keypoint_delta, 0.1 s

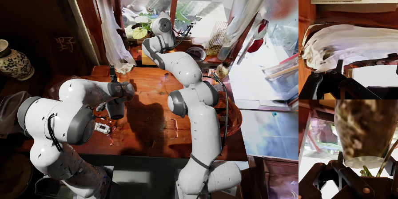R 23 857 999, -17 69 71, -97 0 -23, 71. L -220 926 706, -17 14 98, -1 -99 14, 89. Camera 1156, 0 88 48, 100 0 0

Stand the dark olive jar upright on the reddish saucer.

R501502501459499491538499509 L500500500
